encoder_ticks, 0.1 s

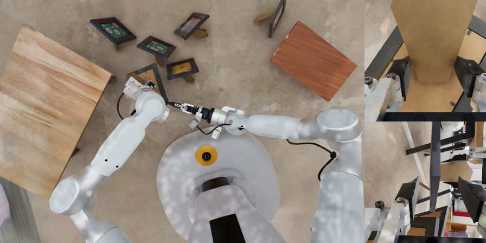R joints -23 55 -77 82 -33 -11 34, 363 76 203, 53 81 -25, 26 13 96, 46. L joints 9 -56 52 -89 -129 -6 -76, 473 169 191, 22 18 -96, 56 -83 -2, 46. Camera 467 -19 1162, -20 8 -98, -31 -95 -1
1786,2674,1178,2985,1672,1923,2431,46,2147,1416,2644,1040,577,1983,1187,46

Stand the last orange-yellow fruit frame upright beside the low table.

1788,2721,1188,2944,1682,1929,2418,46,2147,1416,2644,1040,577,1983,1187,1
